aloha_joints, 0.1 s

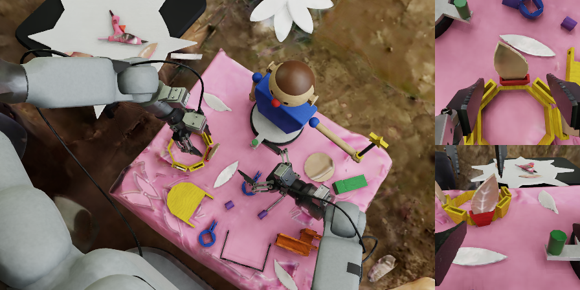R joints -38 77 -7 51 13 19 -65, 435 116 83, 1 97 -26, 100 -1 0, 100. L joints 2 -21 68 -94 -43 13 37, 379 229 96, 9 -52 -85, -94 -33 11, 61. Camera 158 -1 1275, 20 16 -97, 64 -77 0
[0.037, -0.358, 1.191, -1.643, -0.755, 0.222, 0.651, 0.61, -0.670, 1.341, -0.114, 0.892, 0.220, 0.338, -1.142, 1.00]

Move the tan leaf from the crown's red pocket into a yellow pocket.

[0.054, -0.442, 1.193, -1.519, -0.813, 0.215, 0.721, 0.62, -0.670, 1.341, -0.114, 0.892, 0.220, 0.339, -1.142, 1.00]
